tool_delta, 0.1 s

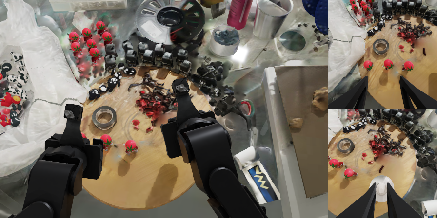R 33 660 343, -21 77 60, 95 1 31, 16. L -158 668 309, 9 70 71, 99 1 -14, 49. Camera 820, 0 86 50, 100 0 0

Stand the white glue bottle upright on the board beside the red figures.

R475478510502501498484 L500500500500500500501
